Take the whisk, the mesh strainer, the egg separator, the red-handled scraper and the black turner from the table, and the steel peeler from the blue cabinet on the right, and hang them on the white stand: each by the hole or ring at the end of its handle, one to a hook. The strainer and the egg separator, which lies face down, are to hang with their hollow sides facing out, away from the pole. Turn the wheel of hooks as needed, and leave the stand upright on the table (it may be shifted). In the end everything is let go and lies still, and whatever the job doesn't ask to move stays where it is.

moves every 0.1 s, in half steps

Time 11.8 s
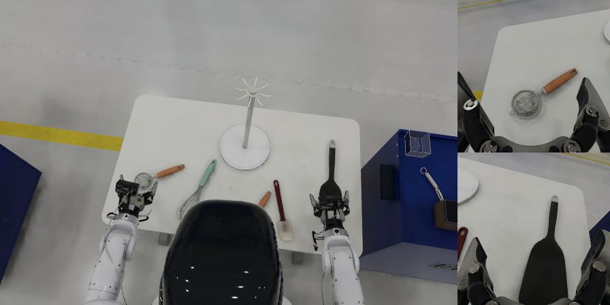C566 R589785342502520598598483502114e586754205 L426780352514519597597515483115e407752214

R508510519496502502460
R517520540491504505460
R523524558489506507460
R523524564489508507466
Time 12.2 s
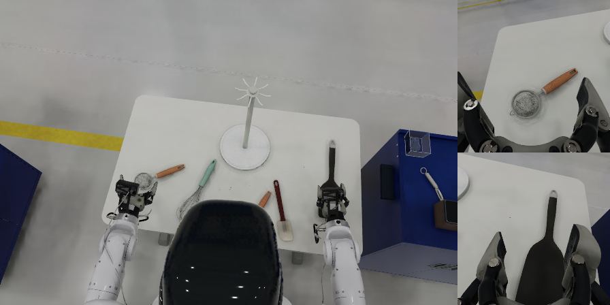C566 R593790350505527596599486499066e586756212 L426780352514519597597515483115e407752214

R523522560489506507478
R521522560489506507490
R525526562489508507500
R521524562489506509500
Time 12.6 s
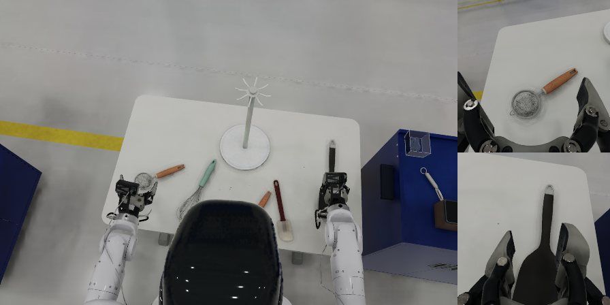C566 R598795360508535593599490496050e586758224 L426780352514519597597515483115e407752214

R521524564489506509500
R523524566489508507500
R521524562489506507500
R521522560489506507500
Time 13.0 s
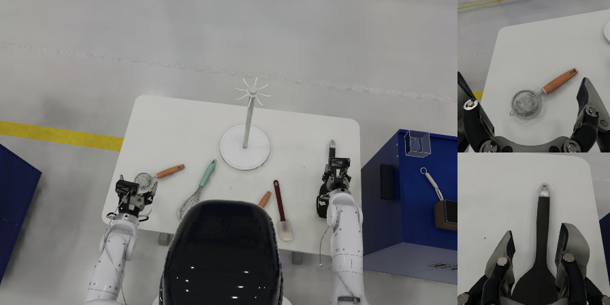C566 R604801374510545589600496491050e585756241 L426780352514519597597515483115e407752214

R520520554489506507500
R513516547493504507500
R510512537494504505500
R507510525494502503500
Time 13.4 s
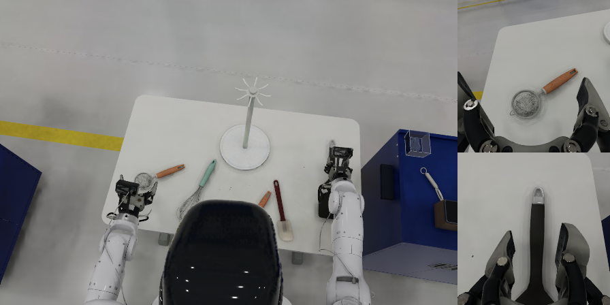C566 R607805381511550586599499488050e584753252 L426780352514519597597515483115e407752214

R504506522496502502500
R504508520496502502500
R502506518
R502504516498500502500
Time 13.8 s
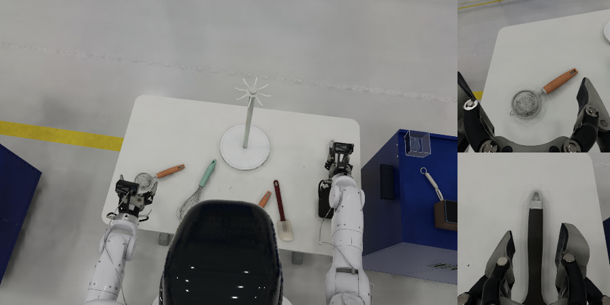C566 R608806385511552585599500487050e583751258 L426780352514519597597515483115e407752214

R504506514
R502506514496500502500
R502506514
R499502510
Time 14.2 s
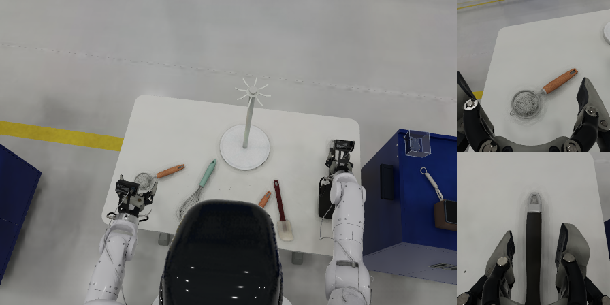C566 R609808387511554584599501486050e583749262 L426780352514519597597515483115e407752214

R498500504
hold
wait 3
R495506492492502501500
R494510487484502502500
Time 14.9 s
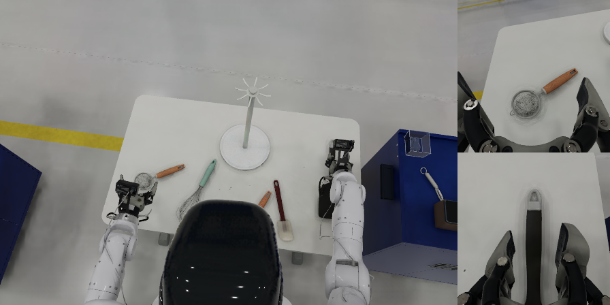C566 R609809387511557581599501486050e583748263 L426780352514519597597515483115e407752214

R492512479478500502500
R491516473474500505500
R495518474474500503490
R500518478476500503490
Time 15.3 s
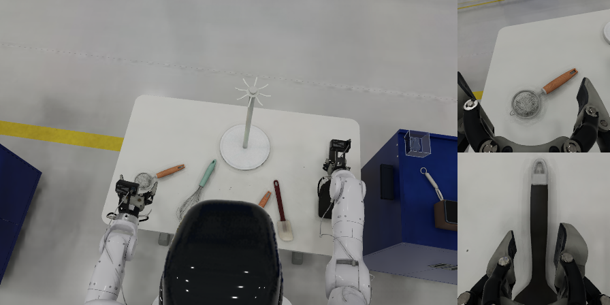C566 R606813382509570570599501486047e583748263 L426780352514519597597515483115e407752214

R500512486484500502494
R504512496492502501500
R504516502
R500516504
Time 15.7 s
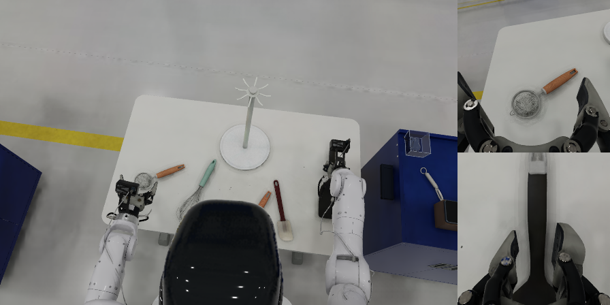C566 R607816380509576565599501486041e583746266 L426780352514519597597515483115e407752214

R498514504
R498514502498500500500
R500514504
R500510504
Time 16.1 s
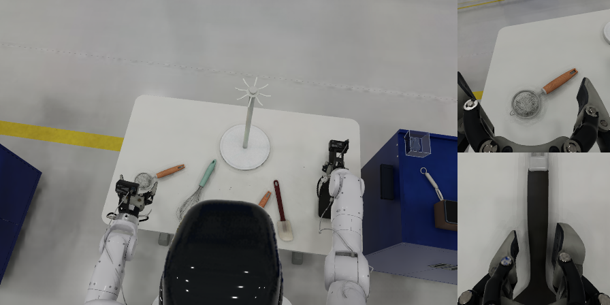C566 R607819381509576564599501485041e582745268 L426780352514519597597515483115e407752214

R500504502498500500460
R500502500500500500460
R498500500500500500472
R498500500500500500480
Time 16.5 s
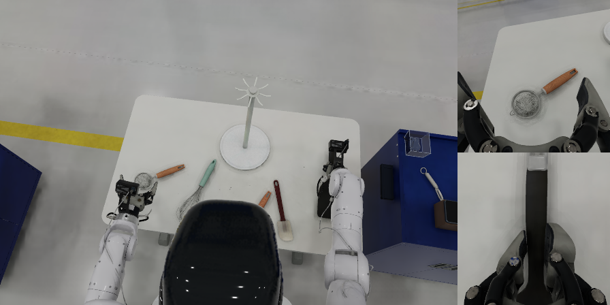C566 R607819381509576564599501485021e582744269 L426780352514519597597515483115e407752214

R500500500500500500480
R500500500500500500480
R500472500
R500444500
R490410499508496501490
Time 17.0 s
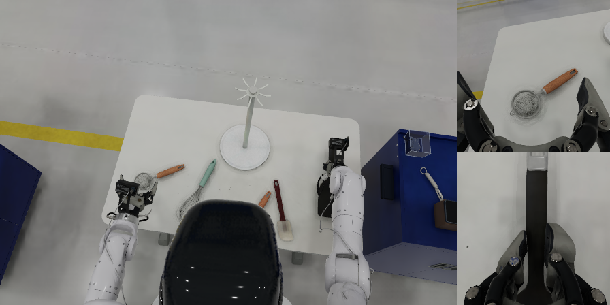C566 R605812381508577564599501487021e583746265 L426780352514519597597515483115e407752214

R477394493514492502490
R452400481525488503490
R437408475530484503490
R428418470530482503490
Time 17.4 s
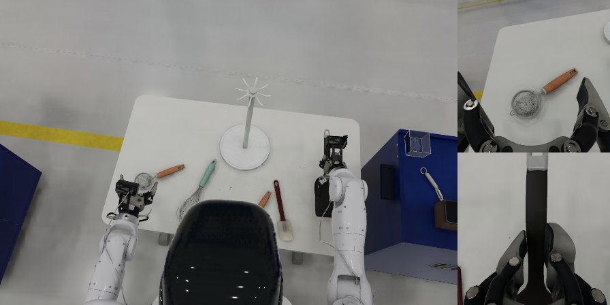C566 R594792378499564576600505497021e584753252 L426780352514519597597515483115e407752214

R428416472533482504490
R428414472533482504490
R426416470531482505490
R424414470531482505490
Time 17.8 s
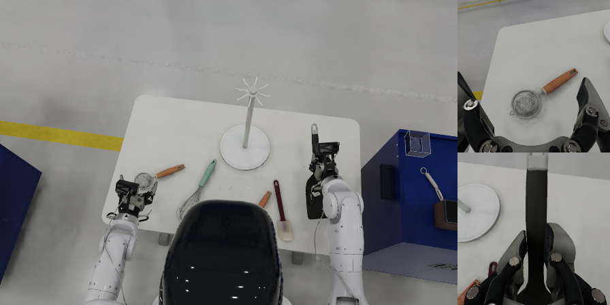C566 R578774373487545588599507512021e584757239 L426780352514519597597515483115e407752214

R424412472531482505490
R424412472531482505490
R422412472533480506490
R420414471533480506490
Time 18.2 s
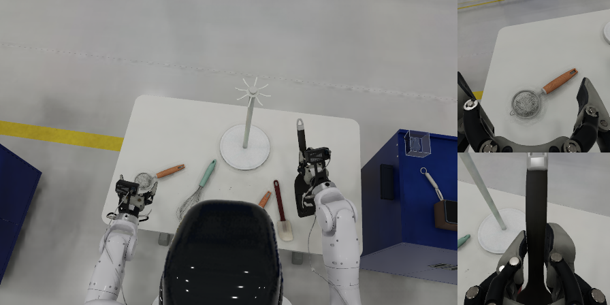C566 R564758368475526593597506525021e582759232 L426780352514519597597515483115e407752214

R422416471531482505490
R420414471531482505490
R420414473531480505490
R426412488531484507490
